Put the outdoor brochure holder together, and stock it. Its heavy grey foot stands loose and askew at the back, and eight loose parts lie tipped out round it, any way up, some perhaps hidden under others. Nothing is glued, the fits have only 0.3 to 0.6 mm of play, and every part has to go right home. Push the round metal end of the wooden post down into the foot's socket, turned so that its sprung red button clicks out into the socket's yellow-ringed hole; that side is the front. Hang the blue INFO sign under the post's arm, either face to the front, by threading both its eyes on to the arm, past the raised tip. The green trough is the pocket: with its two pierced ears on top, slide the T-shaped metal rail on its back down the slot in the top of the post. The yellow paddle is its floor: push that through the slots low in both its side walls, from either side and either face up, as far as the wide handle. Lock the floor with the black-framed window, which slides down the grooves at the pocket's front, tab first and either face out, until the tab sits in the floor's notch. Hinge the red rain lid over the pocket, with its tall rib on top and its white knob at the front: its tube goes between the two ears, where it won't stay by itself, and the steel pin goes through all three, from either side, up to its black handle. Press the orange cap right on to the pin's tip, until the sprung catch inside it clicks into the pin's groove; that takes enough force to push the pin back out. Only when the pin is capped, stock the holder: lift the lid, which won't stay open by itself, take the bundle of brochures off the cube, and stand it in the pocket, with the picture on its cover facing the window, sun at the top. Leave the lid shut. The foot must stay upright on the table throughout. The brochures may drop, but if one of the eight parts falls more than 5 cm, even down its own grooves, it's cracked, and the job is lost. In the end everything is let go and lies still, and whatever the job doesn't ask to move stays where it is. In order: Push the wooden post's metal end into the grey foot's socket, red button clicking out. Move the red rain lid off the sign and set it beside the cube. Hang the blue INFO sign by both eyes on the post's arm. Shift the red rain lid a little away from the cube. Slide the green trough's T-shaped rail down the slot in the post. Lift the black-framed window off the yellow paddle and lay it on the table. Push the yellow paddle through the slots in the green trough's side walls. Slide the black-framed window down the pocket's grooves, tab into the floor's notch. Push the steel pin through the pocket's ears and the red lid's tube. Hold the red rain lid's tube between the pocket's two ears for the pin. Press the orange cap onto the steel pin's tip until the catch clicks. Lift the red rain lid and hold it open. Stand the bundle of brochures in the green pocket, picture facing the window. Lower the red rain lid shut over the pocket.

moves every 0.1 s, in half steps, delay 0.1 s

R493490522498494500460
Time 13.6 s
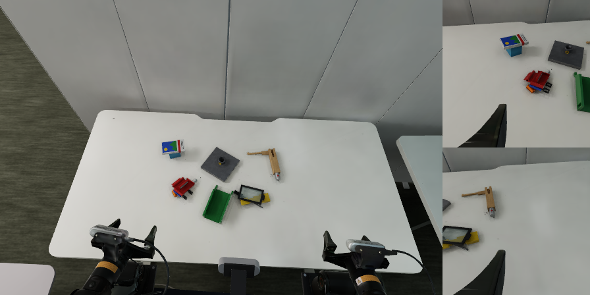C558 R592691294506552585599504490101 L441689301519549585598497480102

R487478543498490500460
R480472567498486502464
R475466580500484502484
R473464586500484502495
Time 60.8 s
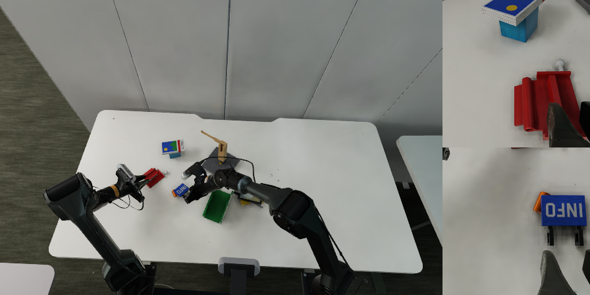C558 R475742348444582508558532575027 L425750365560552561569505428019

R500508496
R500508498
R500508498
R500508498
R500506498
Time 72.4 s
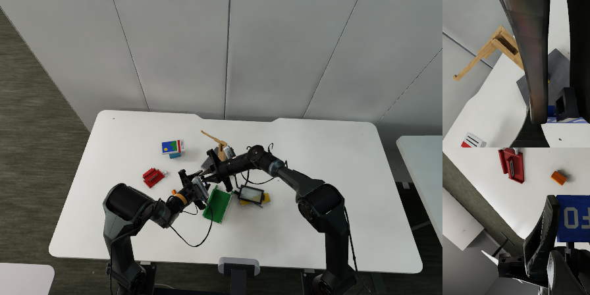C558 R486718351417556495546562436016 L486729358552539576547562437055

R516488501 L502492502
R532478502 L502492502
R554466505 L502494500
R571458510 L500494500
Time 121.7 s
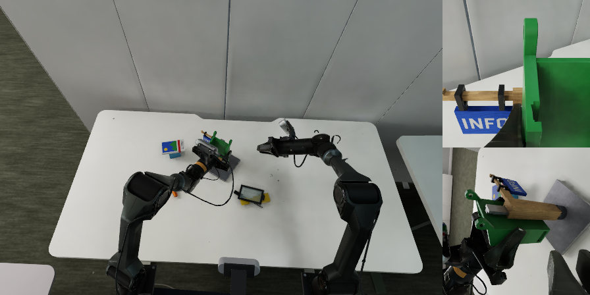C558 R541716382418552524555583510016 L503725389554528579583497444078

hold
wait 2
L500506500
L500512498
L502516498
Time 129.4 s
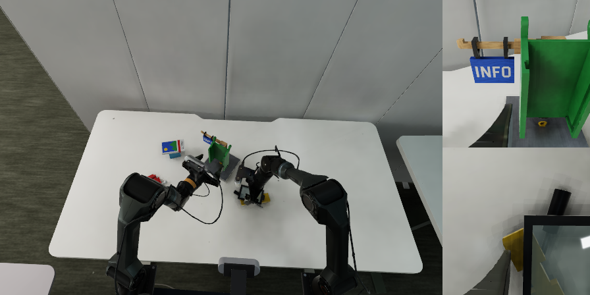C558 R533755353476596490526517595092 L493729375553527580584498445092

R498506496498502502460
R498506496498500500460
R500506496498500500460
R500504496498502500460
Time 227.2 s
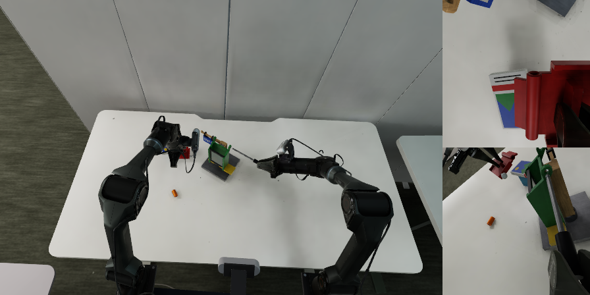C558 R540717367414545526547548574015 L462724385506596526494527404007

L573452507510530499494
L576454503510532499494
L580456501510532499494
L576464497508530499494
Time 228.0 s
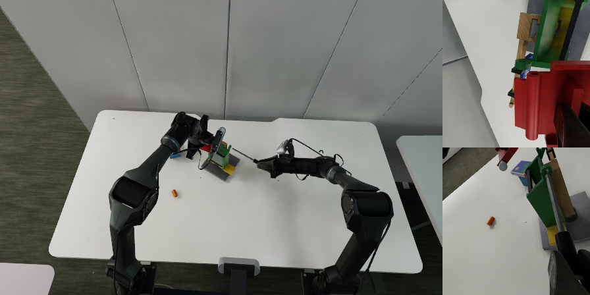C558 R540717367414545526547548574015 L486709386516593534461538416007

L548510495500516502494
L540514495498512502494
L536516496498510500494
L530516496498508500494
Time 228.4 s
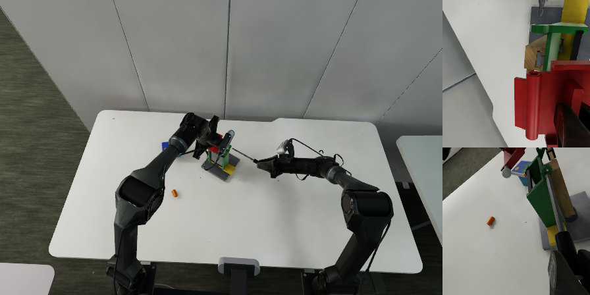C558 R540717367414545526547548574015 L494708385518592534454538420007

L526516496498508500494
L526514498498506500494
L520514499
L518514497
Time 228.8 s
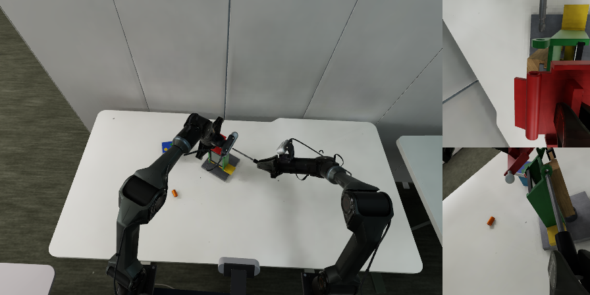C558 R540717367414545526547548574015 L497709385519592533450538422007

L516514497498504500494
L516516499
L518516499
L514514499
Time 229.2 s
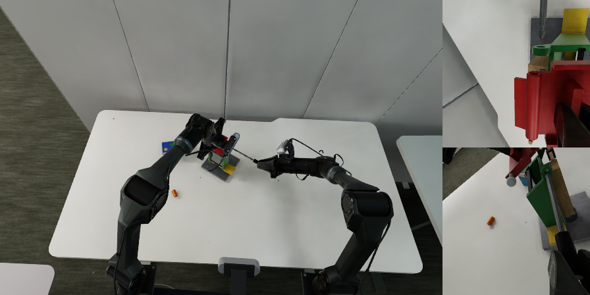C558 R540717367414545526547548574015 L498710385519593533449538423007

L512512499
L508512499
L508512499
L508512499
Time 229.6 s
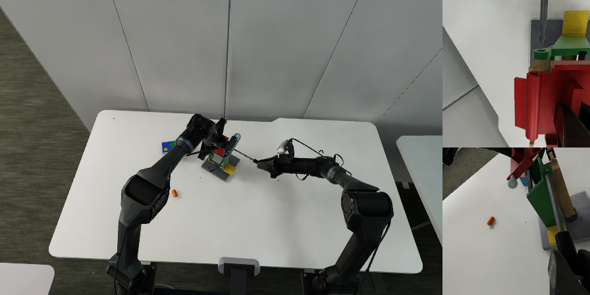C558 R540717367414545526547548574015 L499710385519593532449538423007

L508510499
L506504502
hold
hold
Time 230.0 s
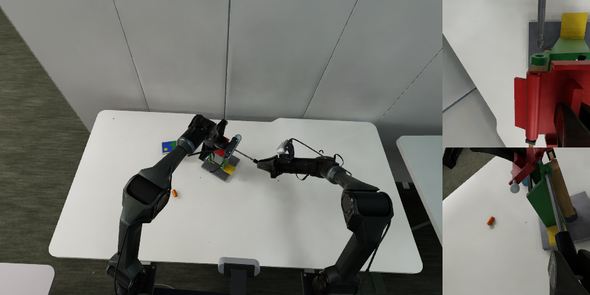C558 R540717367414545526547548574015 L500712384519593531448537423007

hold
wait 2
R496500500 L500506500
R494500500 L498512502502500498494
R492500501500500502490 L498514500
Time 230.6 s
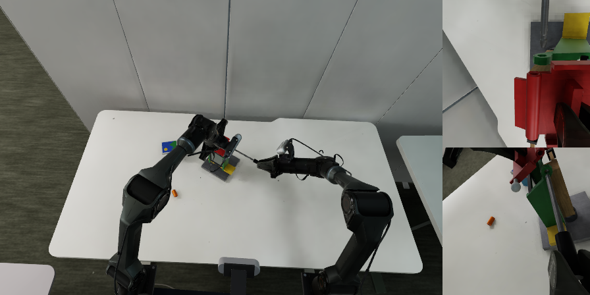C558 R540717367414545526547548574015 L500712385519593532449538423007

R494500500 L496512498
R494500502 L496506498
R496502502 L496508498
R496502502 L496514498
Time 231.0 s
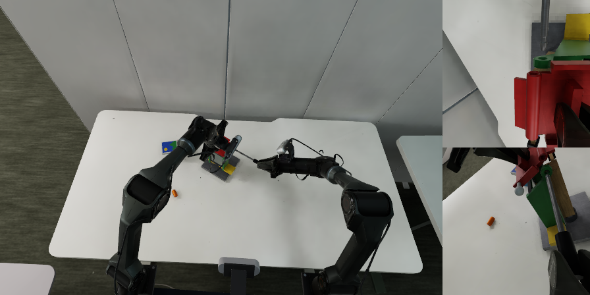C558 R540717367414545526547548574015 L500713385520592533449538423007

R496502502 L496512498
R496502500 L496514498
R496502500 L494518498
R496502500 L494516498
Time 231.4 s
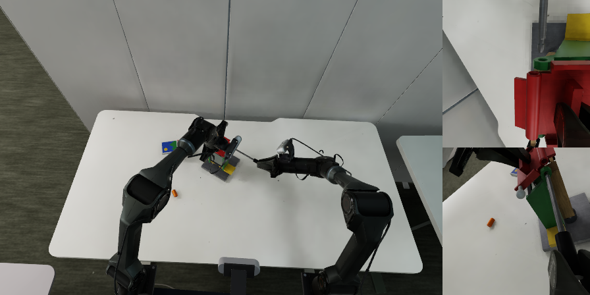C558 R540717367414544526547548574015 L500714385520592533449539423007

R496502498 L494520498
L494522498
L494518498
L494514498
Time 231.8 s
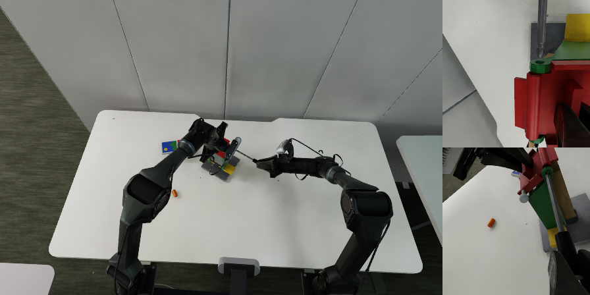C558 R539717367414544526547548574015 L500716385520592533449539423007

L494508498
L494508498
L494508498
L496506498
L498504498
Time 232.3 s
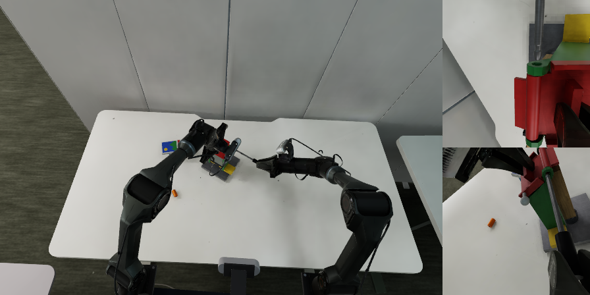C558 R539717367414544526547548574015 L500717385520592533449539423007

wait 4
R500502502
R498502502
hold
hold
R498502504
R497502508
R495502508
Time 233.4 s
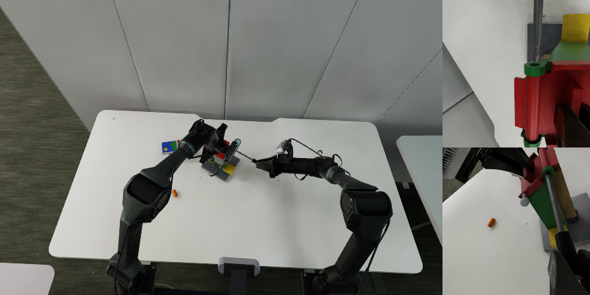C558 R539717367414544526547548574015 L500718385520592532449538423007

R493500508
R493498508
R491496509
R491496509
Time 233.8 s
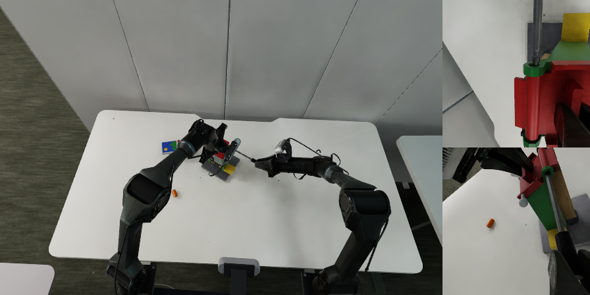C558 R538718368414544526547548574015 L500718385520592533449538423007

R489498509
R488500507
R490500507
R490500507
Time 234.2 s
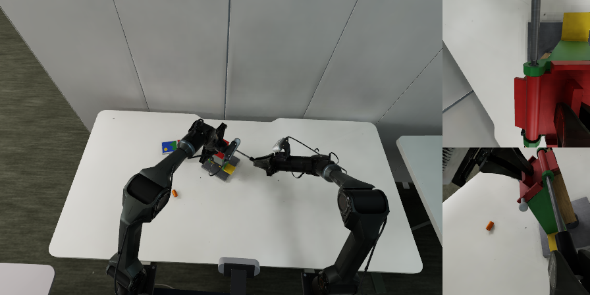C558 R536717369414544526547548574015 L500718385520592533449538423007

R490500507
R492500504
R494500502
R494500502
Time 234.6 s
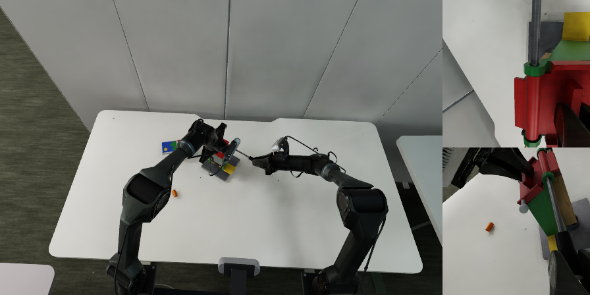C558 R536717370414544526547548574015 L500718385520592533449539423007

R494500502
R496500502
hold
hold
hold
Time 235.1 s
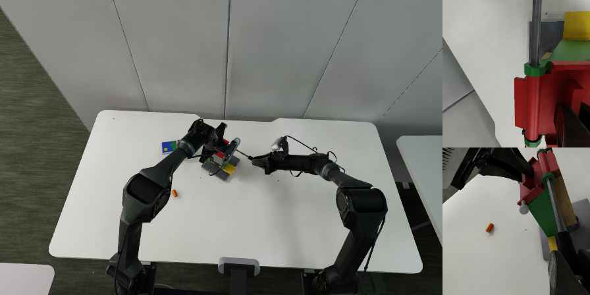C558 R535717370414544526547548574015 L500718385520592533449539423007

hold
R504498498 L500500500498500498494
R510496495 L498500500
R510496495
R516496495498500498490 L498498504496502498494
R520494493498498496490 L498498506496502496494
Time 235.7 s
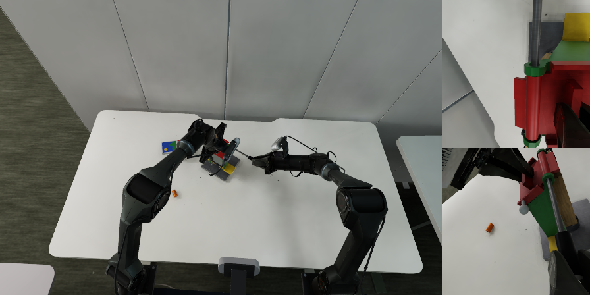C558 R535717370414544526547548574015 L500718385521592532450539423007

R520494493 L498496506
R516496493 L496498506
R514496495 L497498508
R514496495 L497498508
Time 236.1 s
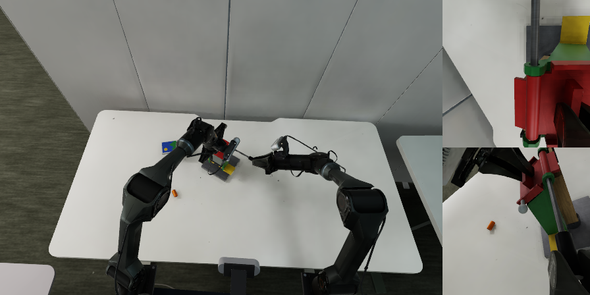C558 R535717370414545525547549573015 L500718385522593530448537423007

R510496497 L497498508
R504498500 L499498508
R500498502 L498498506
R498498502 L498498504
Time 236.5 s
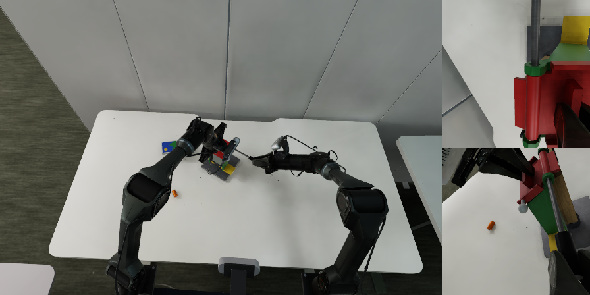C558 R536717370414545525547549573015 L500718385522593530449537423007

R498498504 L500498504
R496498506
R494498506
R494500506
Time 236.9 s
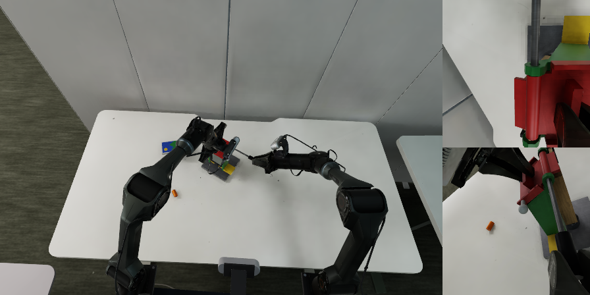C558 R535717370415546525547549573015 L500718385522593530449537422007

R496500504
hold
hold
hold
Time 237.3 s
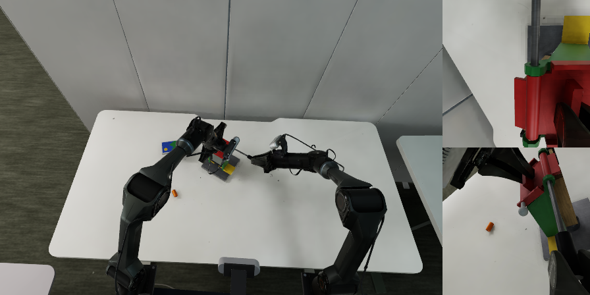C558 R534717371415546525547548573015 L500718385522593530449537422007

R496500504
R490500507
R487500509
R489498509
R489500509
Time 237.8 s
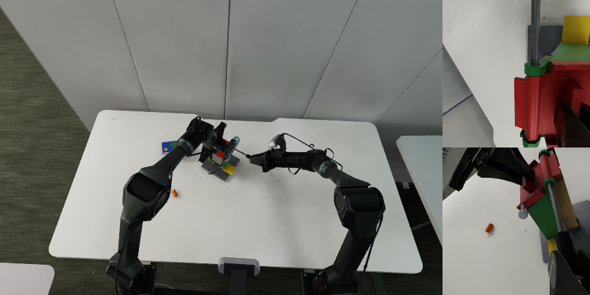C558 R533717372415546525547548574015 L500718385522593530449537423007

R487500509
R485498509500502502490
R486498507
R486500507 L498498500500500500514
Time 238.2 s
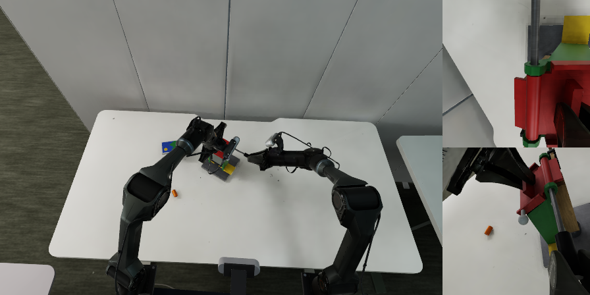C558 R531717373415546525548548574015 L500718385523593530449537423007

R487498509 L498500500500500500506
R485498509498502500490
R489498511
R489498509
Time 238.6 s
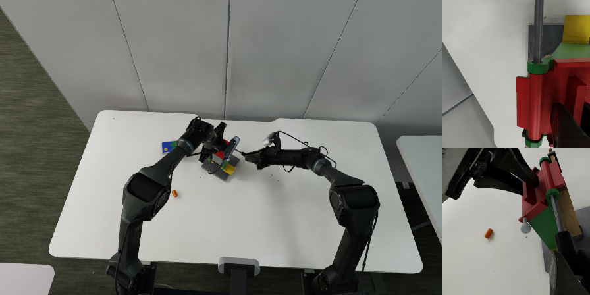C558 R528717374415546525548548573015 L500718386523593530449538423013

R489498511
R489498511
R491500509
R491500509500504500490
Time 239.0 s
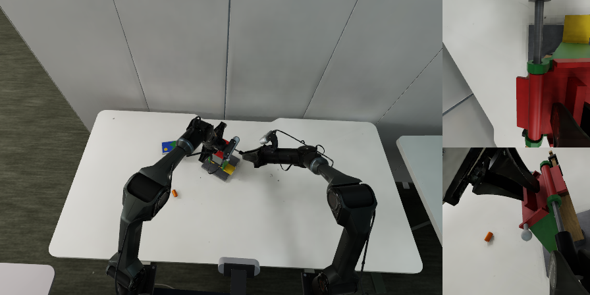C558 R526717376415546525548549573015 L500718386523593530449538423013

R489500511
R487498511
R489498511
R493500508
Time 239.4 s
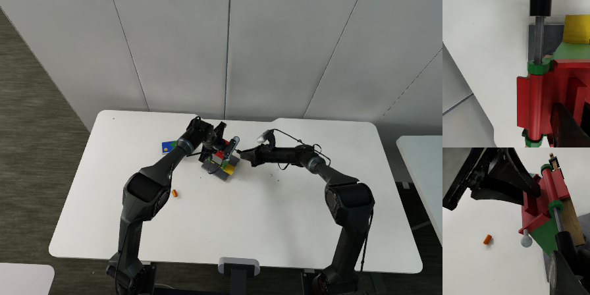C558 R524717377415546526549548573015 L500718386523593530449538423013

R493500508
R493498508
R493498510
R493498510
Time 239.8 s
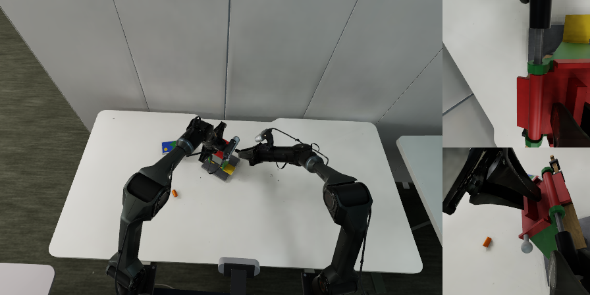C558 R523717378415546526549548573015 L500718386523593530449538423013

R493500510
R493500508
R493500508
R496500506
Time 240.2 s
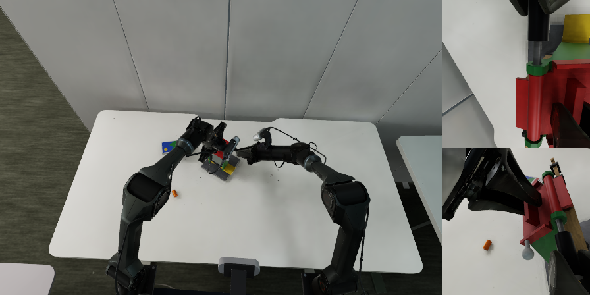C558 R521717379415546526549549573015 L500718386523593530449538423013

R498500504
hold
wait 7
R496500506 L500498500500500500509
R491500509 L500498500500500500509
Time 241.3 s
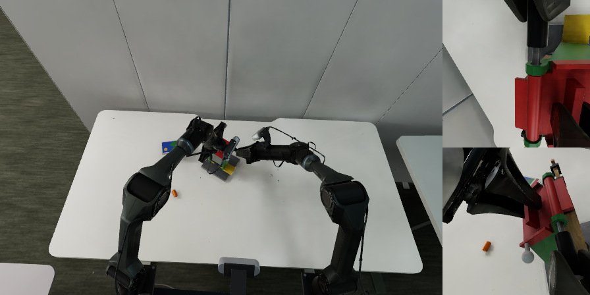C558 R520717380415546527549549572015 L500718386523593530449538423014

R487498509 L500500500500500500505
R485498509
R488498507
R490498507
